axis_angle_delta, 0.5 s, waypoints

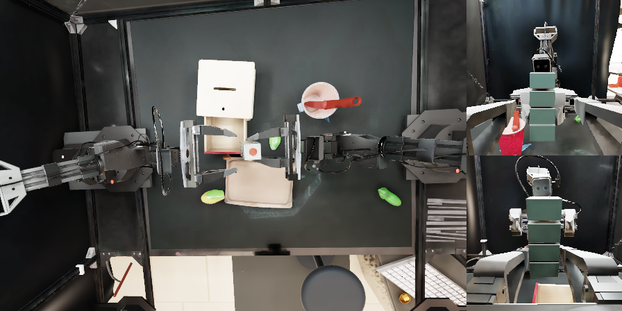R 32 51 226, 0 99 17, 100 0 0, 36. L 30 90 259, 0 -99 16, -100 0 -1, 67. Camera 97 20 901, -11 10 -99, -5 -99 -10

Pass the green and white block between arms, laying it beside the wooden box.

right gripper: 0.0
left position: 0.2 -3.8 0.7; rotation: -0.99 0.04 0.10 0.6
